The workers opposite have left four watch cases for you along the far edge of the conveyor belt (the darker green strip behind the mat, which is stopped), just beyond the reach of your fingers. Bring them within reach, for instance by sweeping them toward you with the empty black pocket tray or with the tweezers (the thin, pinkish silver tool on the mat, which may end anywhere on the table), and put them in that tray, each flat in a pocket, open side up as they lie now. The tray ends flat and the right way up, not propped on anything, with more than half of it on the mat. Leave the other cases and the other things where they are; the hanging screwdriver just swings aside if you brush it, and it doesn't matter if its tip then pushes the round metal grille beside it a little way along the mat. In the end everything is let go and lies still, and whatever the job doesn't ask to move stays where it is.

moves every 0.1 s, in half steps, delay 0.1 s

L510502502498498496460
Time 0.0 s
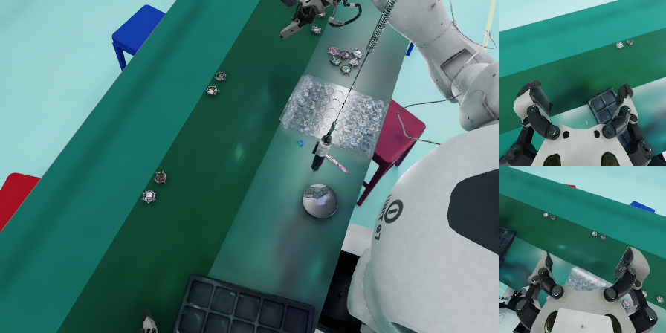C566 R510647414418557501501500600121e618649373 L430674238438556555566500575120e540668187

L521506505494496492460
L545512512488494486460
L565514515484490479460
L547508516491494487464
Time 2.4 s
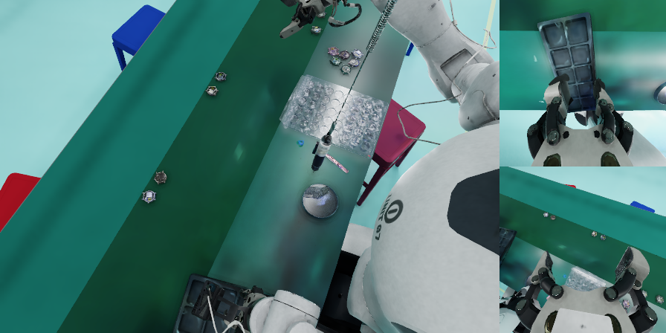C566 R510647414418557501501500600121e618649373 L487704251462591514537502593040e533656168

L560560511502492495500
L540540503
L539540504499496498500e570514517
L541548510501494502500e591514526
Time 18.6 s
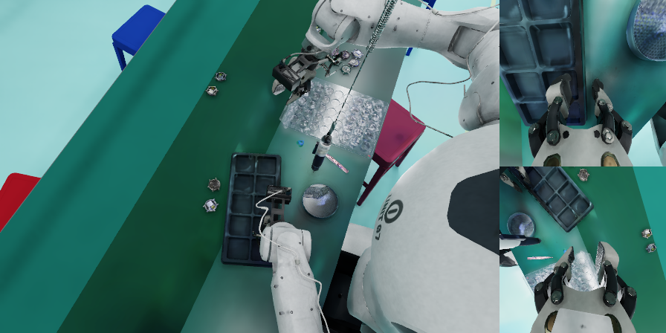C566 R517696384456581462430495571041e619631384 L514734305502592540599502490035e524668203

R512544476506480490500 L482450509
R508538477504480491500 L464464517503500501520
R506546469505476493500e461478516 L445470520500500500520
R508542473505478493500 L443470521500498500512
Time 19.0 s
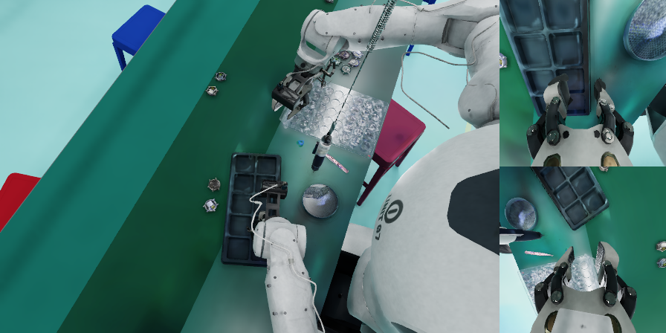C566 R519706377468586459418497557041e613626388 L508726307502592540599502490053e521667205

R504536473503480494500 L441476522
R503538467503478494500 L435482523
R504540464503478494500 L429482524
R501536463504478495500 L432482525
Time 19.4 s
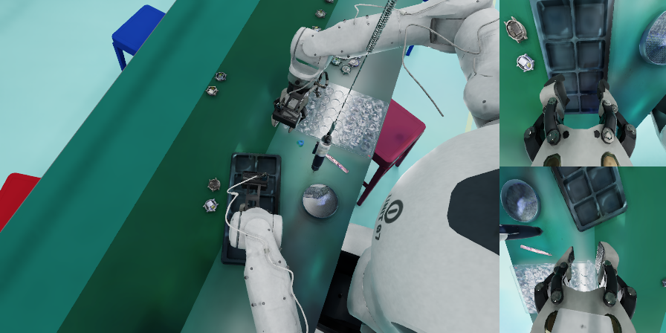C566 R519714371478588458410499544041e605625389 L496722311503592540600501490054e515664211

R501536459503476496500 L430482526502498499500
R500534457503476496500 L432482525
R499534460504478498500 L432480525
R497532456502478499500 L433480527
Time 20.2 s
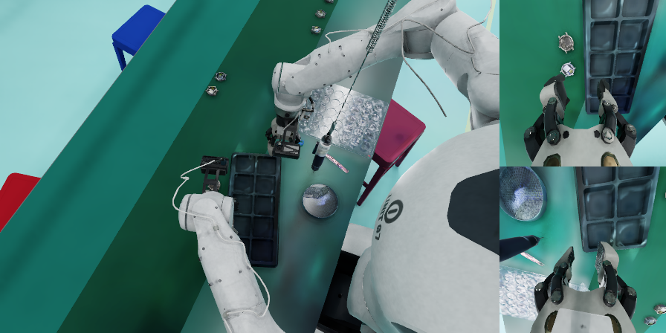C566 R518726357493591459401500516041e591628388 L473717319503591540600500492054e505657223

R502516478499490498500e473488501 L467488515
R504512486501492497500 L474490511
R502510487502494499500 L481492510
R503510489500494500500 L485494510
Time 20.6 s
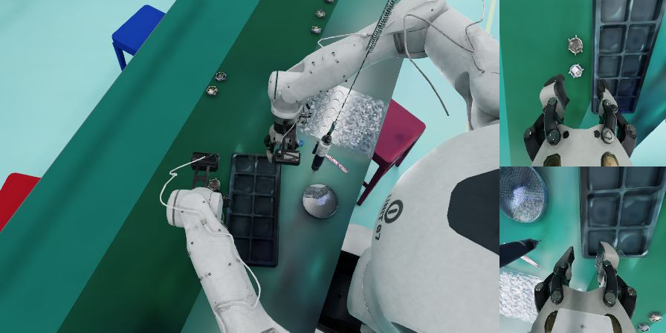C566 R518729353496592460400500509041e586627388 L468715321503591540600500492054e502654226

R502508487e480484501 L487494509e486486507
R506508490499496498500e477480503 L486492507e485486506
R506506494 L482494505
R502506492499496498500 L484496504
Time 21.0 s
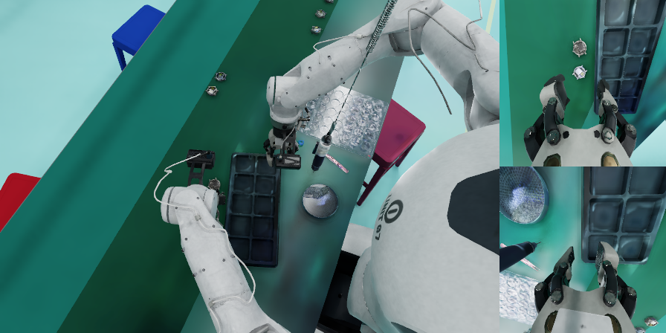C566 R517730351498592460400500505041e583626388 L465715322503591541600500492054e501652227

R503506494 L492496506
R504504498e494492501 L498496505
R505502502e496490502 L500498504
R504500500 L500498504
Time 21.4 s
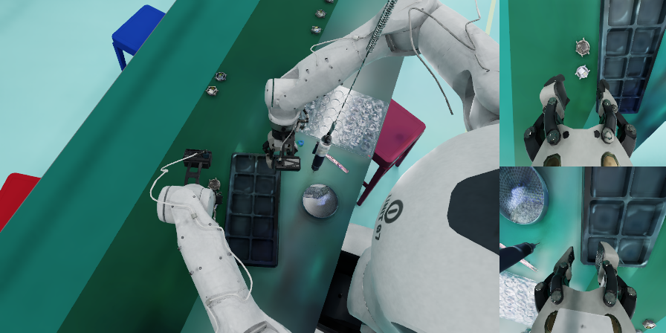C566 R517730351499592460400500504041e581625388 L464714322503591541600500492054e500651228

R504500498
R505502497 L499496503
R505502497 L501498502
R504502498
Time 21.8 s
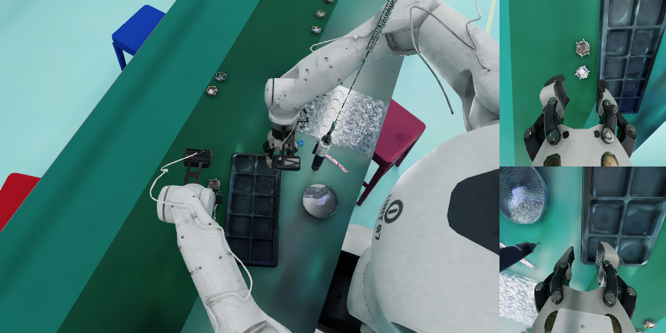C566 R517730351499592460400500504041e581625388 L464714322503591541600500492054e500651228

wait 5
R502510504
R501520506
R502534508
R499540507
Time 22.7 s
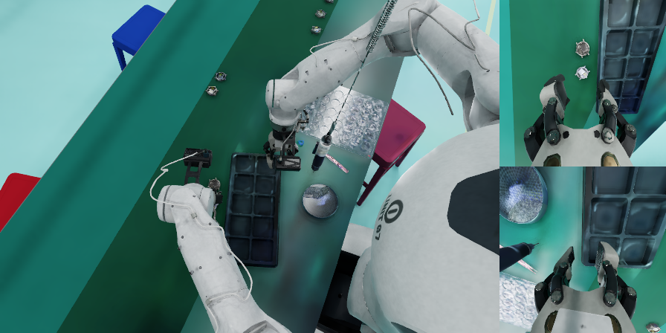C566 R518734351498591459400500505041e580626387 L464714322503591541600500492054e500651228

R503536505e473498492
R502528504e474494493
R498512505503498501460
R496502505503500501460
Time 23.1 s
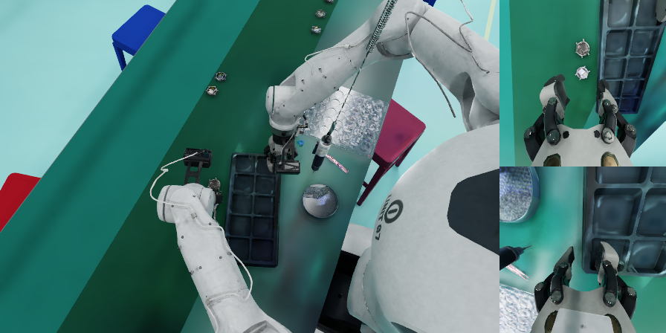C566 R518740351499591459400501505027e576627386 L464714322503591541600500492054e500651228

R497498504502500499474
R498498501500500500489
R496498502500500500489
R496498502500500500489
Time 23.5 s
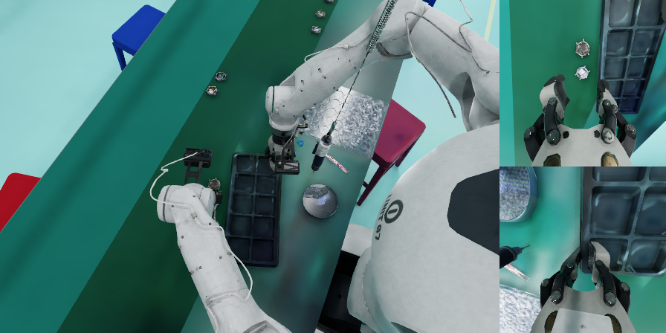C566 R518740352499591460400501505012e577626386 L464714322503591541600500492054e500651228

R498484501
R498470501
R497452506501504502490
R493440513501506502490
R493456533502516504490e522462516
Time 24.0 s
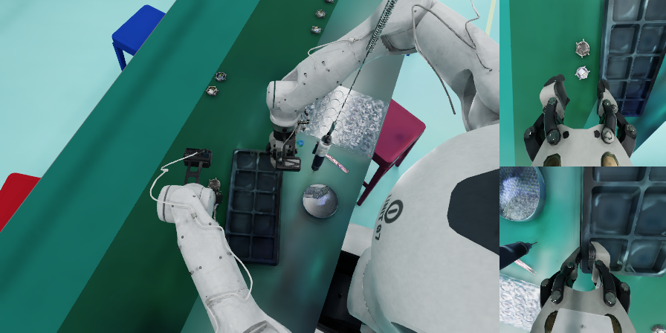C566 R519732353499592461400502507012e580623388 L464714322503591541600500492054e500651228

R491478552503526505490e523470513
R501494570504532503490
R500498572504536503490
R500500552503522501490
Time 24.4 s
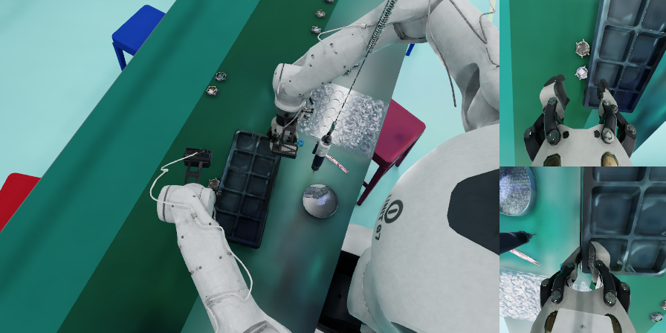C566 R518729365488592464404498529012e585619390 L464714322503591541600500492054e500651228

R498498548501522502490
R498498560502532504490
R502500551504524503490
R503500548503524501490
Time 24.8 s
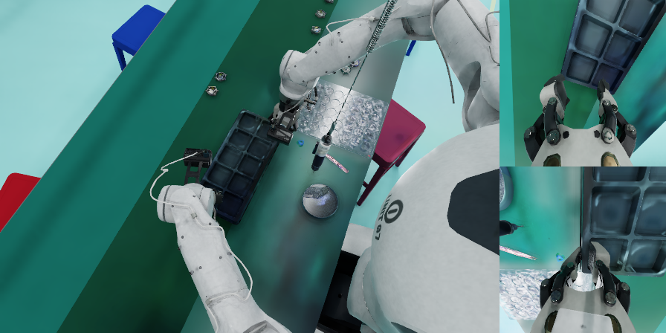C566 R518729376481593468410496544012e590618391 L464714322503591541600500492054e500651228

R496500561502532504490
R500500552504522503490
R504500550503522501490
R499500562501532502490
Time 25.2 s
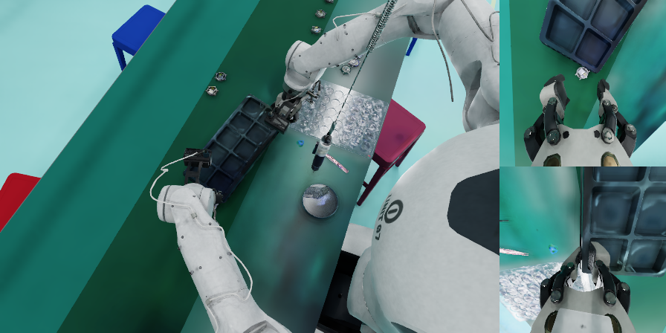C566 R517729385474593473420495559012e593618392 L464714322503591541600500492054e500651228

R500500552503524501490
R501500549504524503490
R497500563502532504490
R502500551503524501490
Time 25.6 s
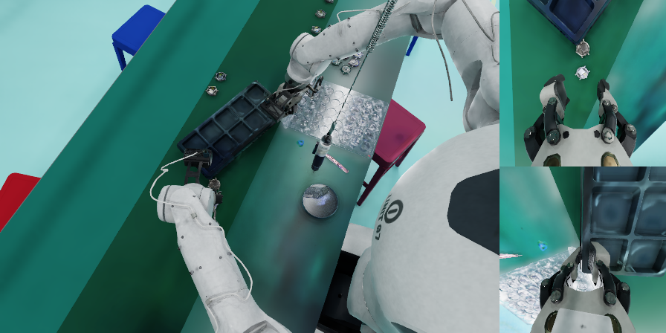C566 R517729398468593481434492575012e595618392 L464714322503591541600500492054e500651228

R501500549504524503490
R498500560502530504490
R502500551503522501490
R502500551503524501490
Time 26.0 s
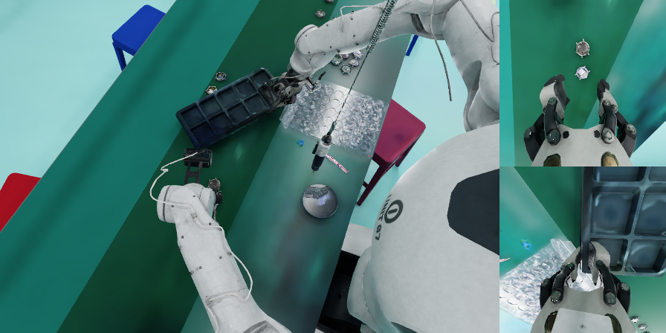C566 R517729408465593489448490585012e596618392 L464714322503591541600500492054e500651228

R499498562504532503490
R501500549504522503490
R500500547501522502490
R499500562504532503490
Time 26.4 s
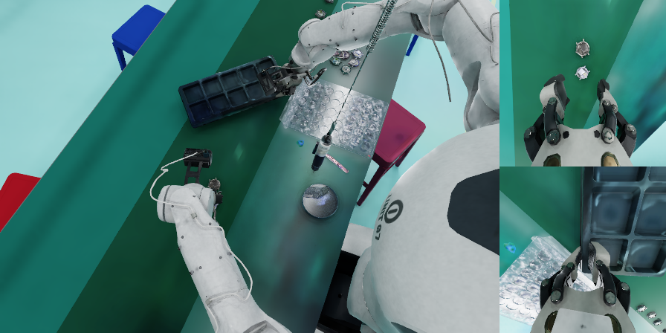C566 R517729418462592497464489593012e595619391 L464714322503591541600500492054e500651228

R499498550504524503490
R501502545501522502490
R499502562503530501490
R499500550503522501490e495518496
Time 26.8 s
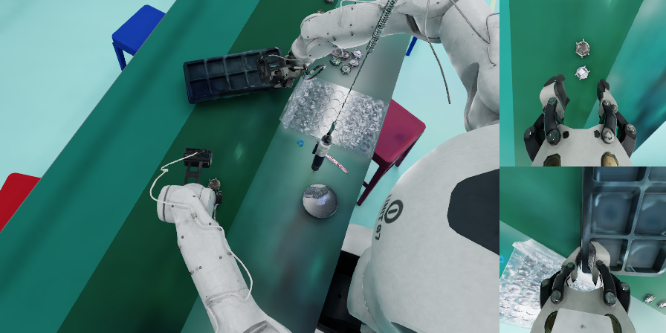C566 R517729431461592507485486598012e594621391 L464714322503591541600500492054e500651228

R500504543504520503490e494520494
R502510546502526504490
R503508548501524502490
R499504528501512502490
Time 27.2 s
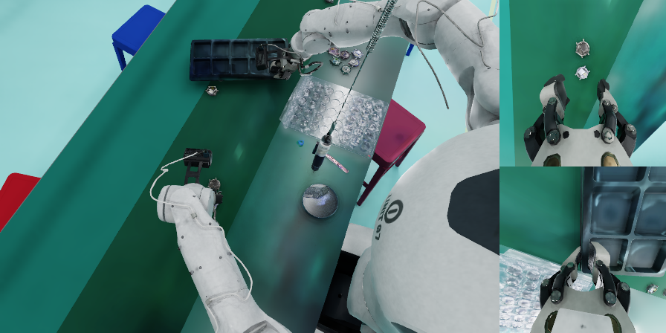C566 R517730440462591515500484599012e591624390 L464714322503591541600500492054e500651228

R501504522503510501490
R500506525503512501490
R500504525500512500490
R500504521500510500490
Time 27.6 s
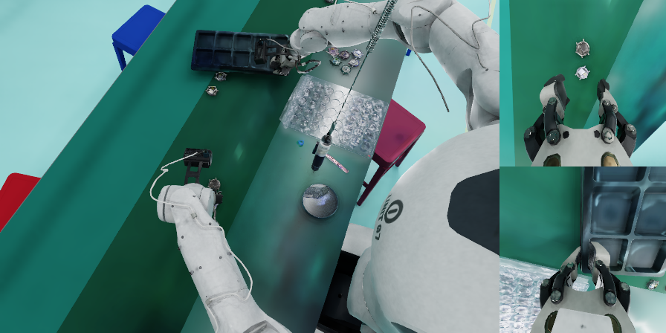C566 R517731444463591519508483598012e589625389 L464714322503591541600500492054e500651228

R499504516501508502490
R500504513501508502490
R500502513501508502490
R499502514500508500490
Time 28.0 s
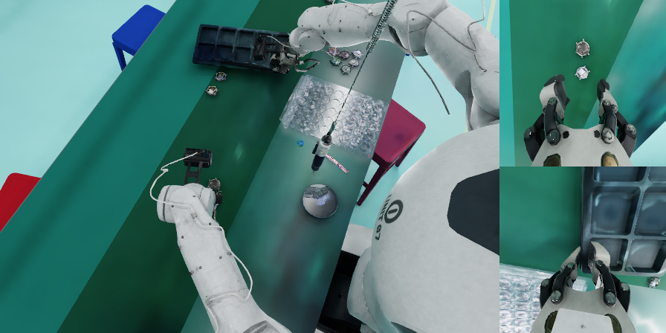C566 R517731448463590521513483598012e587627388 L464714322503591541600500492054e500651228

R500504513500506500490
R499502507
hold
hold
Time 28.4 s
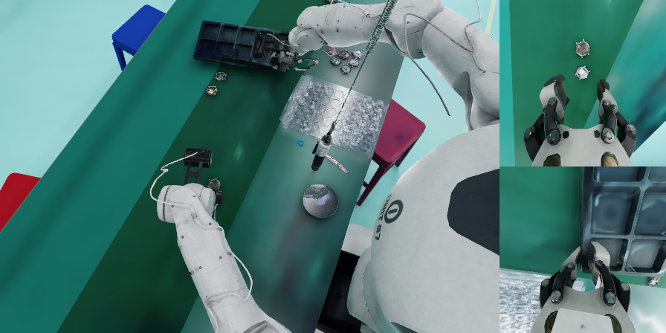C566 R518732449464591522516482597012e585628388 L464714322503591541600500492054e500651228

hold
R497512499
R497526499501500497490
R499536498
R502538499
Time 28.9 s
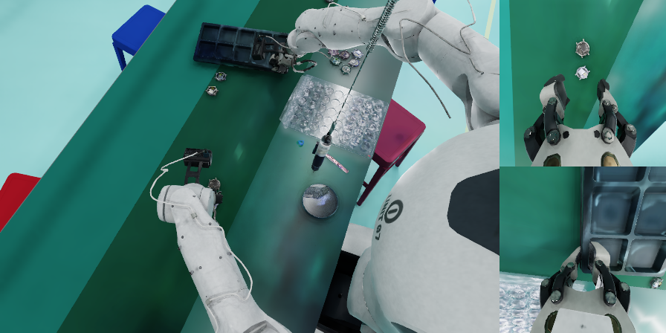C566 R516736449464591522515482597012e582631386 L464714322503591541600500492054e500651228

R507526496499492498490
R507512492499484498490
R506504490502480499490
R508502485502476499490
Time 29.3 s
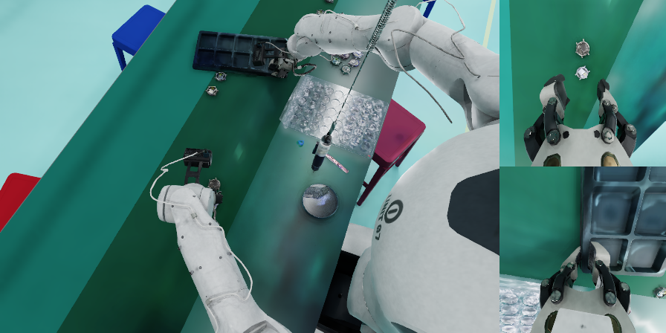C566 R517739447462591519506482598012e580634384 L464714322503591541600500492054e500651228

R508500480502472499490
R503498480502472499490
R502500478500474500490
R502498478500474500490
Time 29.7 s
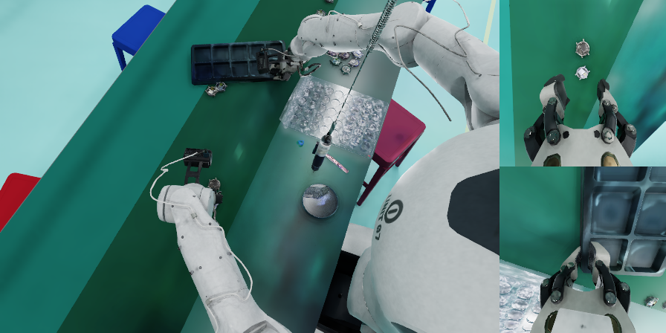C566 R518739443459591511486482597012e581632385 L464714322503591541600500492054e500651228

R502498478500472500490
R499498478500472500490
R501498477502474499490
R499498476502474499490
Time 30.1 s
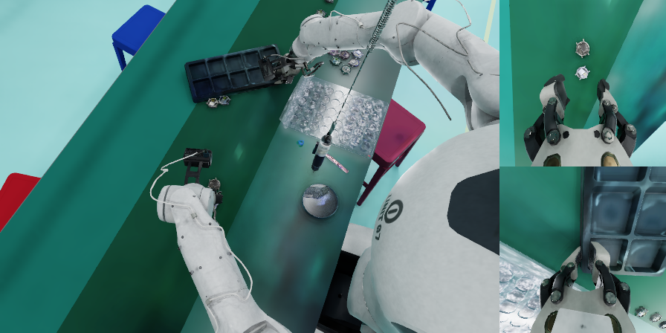C566 R518739437458591503467482593012e582631386 L464714322503591541600500492054e500651228

R499498473500474500490
R499498473500474500490
R499498473500474500490
R498498474500474500490
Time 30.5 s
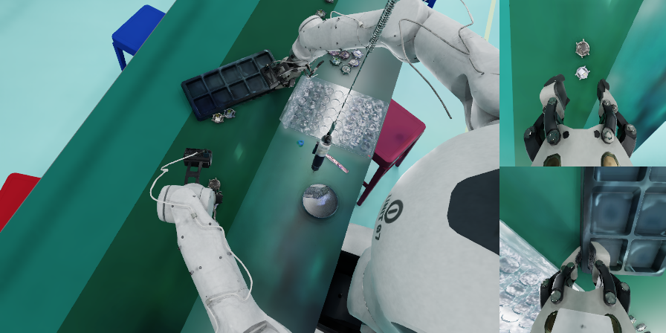C566 R518739431458591495450482584012e582630386 L464714322503591541600500492054e500651228

R498500474499476498490
R496500475500478500490
R497498481502480499490
R495496482502482499490
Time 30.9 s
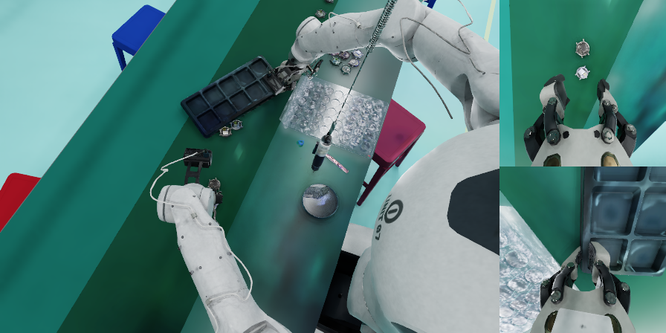C566 R518739426460591488436482575012e580630386 L464714322503591541600500492054e500651228

R492476493494490497490
R489456506486498494490
R485454519488502495490
R490466519493500495490
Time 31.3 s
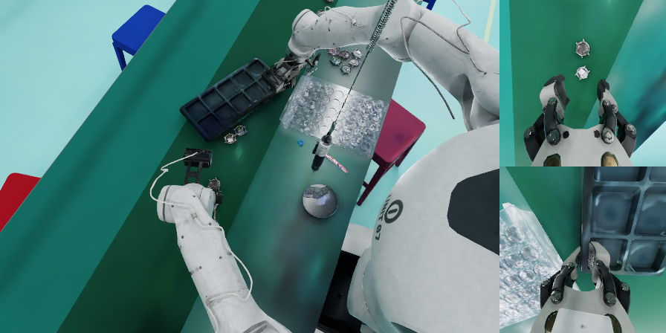C566 R516733425464591478433491574012e576630385 L464714322503591541600500492054e500651228

R497484511
R504498507
R505502502
hold
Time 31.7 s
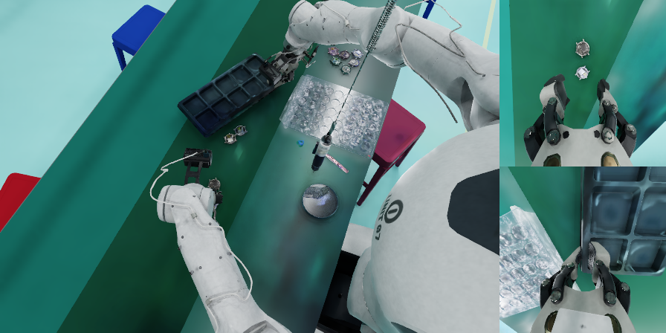C566 R516731426465591477433493574012e573631383 L464714322503591541600500492054e500651228

hold
hold
R499500489500496500490
R499500476500492500490
R501498450500486500490
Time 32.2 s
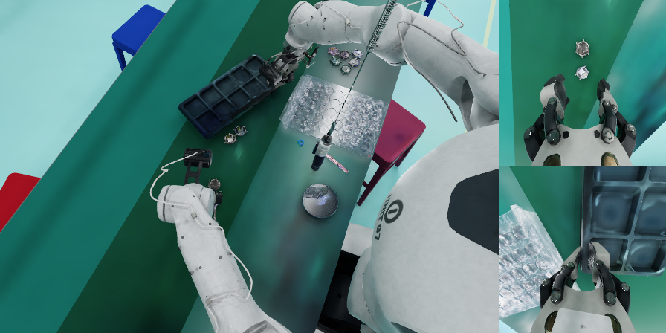C566 R516731424466591476430493572012e575629385 L464714322503591541600500492054e500651228

R499496430498482501490
R496494437496484502490
R498498440497482499490
R501500434499480498490
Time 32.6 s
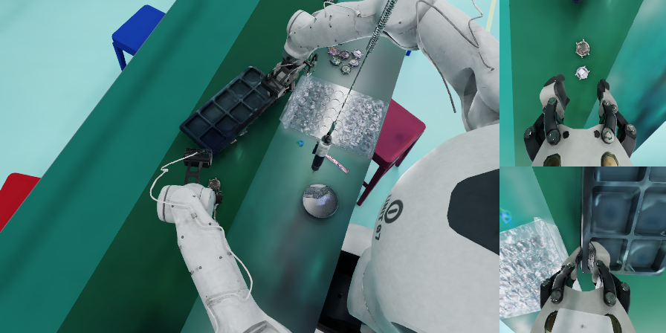C566 R516731412470591472422493563012e581622389 L464714322503591541600500492054e500651228

R499498426499478498490
R501498425499478498490
R502498427500478500490
R502498427499480498490
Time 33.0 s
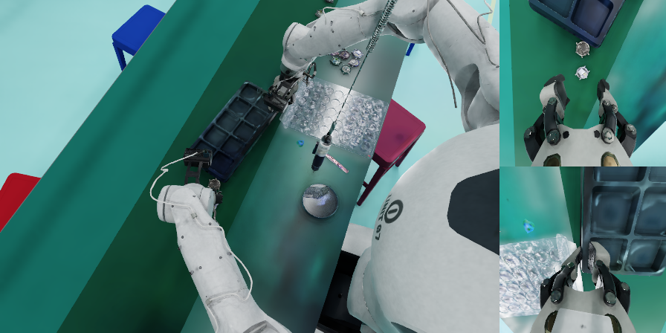C566 R517731397476592468413494549012e583619390 L464714322503591541600500492054e500651228

R502498427499480498490e495484503
R501500425499478498490
R502500427499478498490
R500500428500478500490
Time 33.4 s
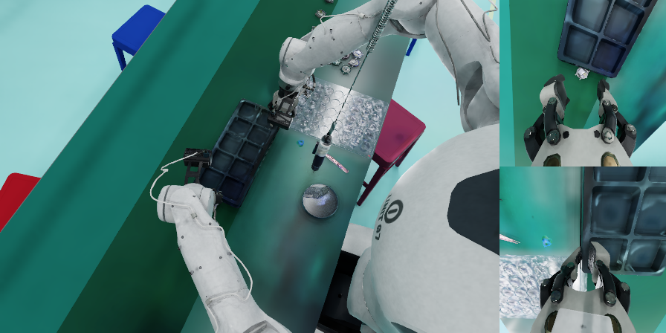C566 R517731383482592465407496536012e582616390 L464714322503591541600500492054e500651228

R501500425499478498490
R501498425499478498490
R502498427499478498490
R502500427499478498490
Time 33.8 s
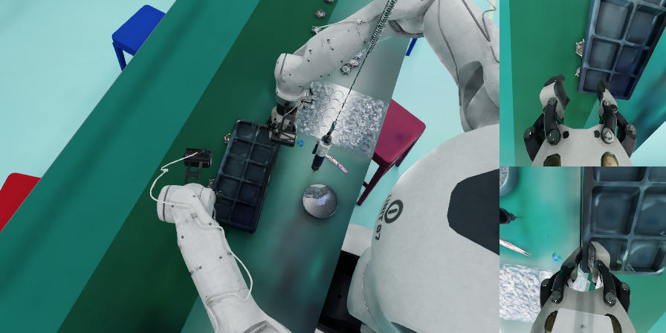C566 R517731368489592462402497522012e580616390 L464714322503591541600500492054e500651228

R502500427499478498490
R502506427499478498490
R501514429499478498490
R504530452499486498490
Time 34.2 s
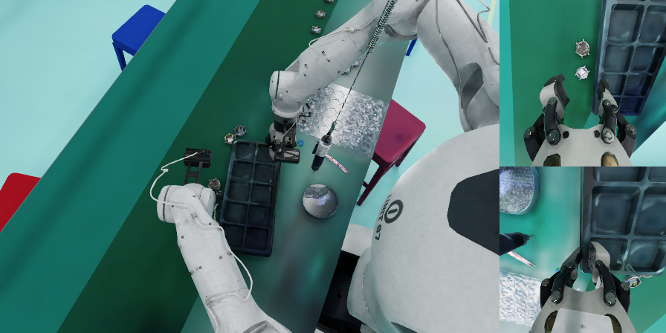C566 R517732354495592461400498507012e575617388 L464714322503591541600500492054e500651228

R505542475500494500490
R506538494
R507528496
R504516500499500498524
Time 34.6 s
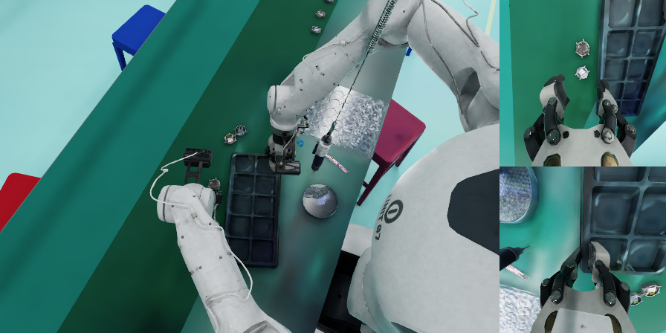C566 R517739351496592461400497504012e571620386 L464714322503591541600500492054e500651228

R504506498499500498524
R503504501500500500519
R504502500
R504502500
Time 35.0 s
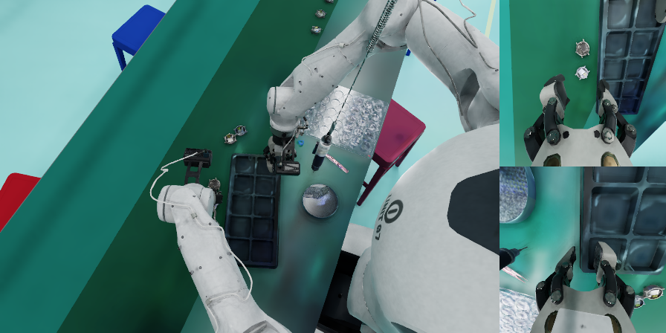C566 R517740351496592460400497504035e571620386 L464714322503591541600500492054e500651228

R504502498
hold
R502486499
R500472500
R488458511500504500500
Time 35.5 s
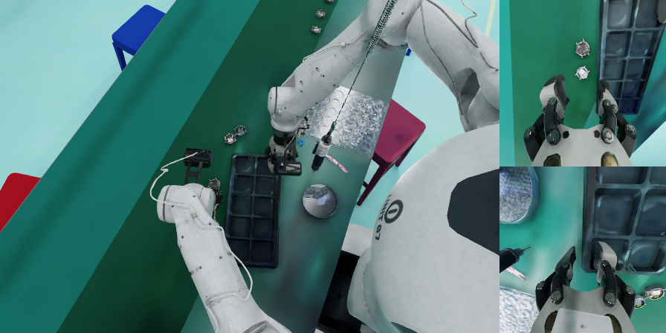C566 R518738351497592460400498504035e572619387 L464714322503591541600500492054e500651228

R480452517500510500500
R462468536501520502520
R452488550501528502520
R465498541501520502512
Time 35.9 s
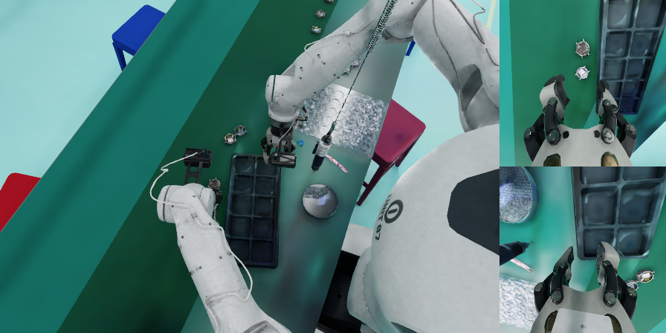C566 R512732357492592461402498517053e573617388 L464714322503591541600500492054e500651228

R468500537500520500500
R459500547499528498500e480500492
R461498546500524500500e480498492
R462498547502524499500 L500506500
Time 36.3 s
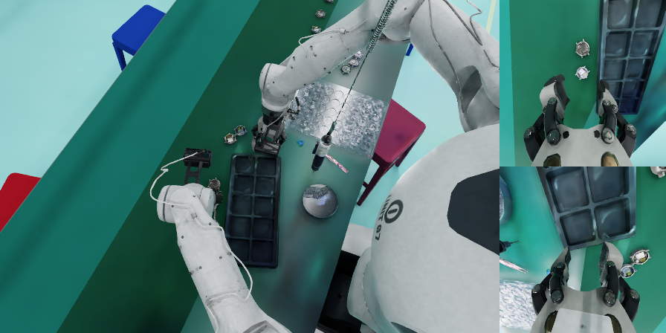C566 R506732365486591462406499533054e571618387 L464714322503591541600500492054e500651228

R454498554500530500500 L500512500
R461500546500524500500 L499514498
R464502544500522500500 L502526499
R460500544500524500500 L503536501
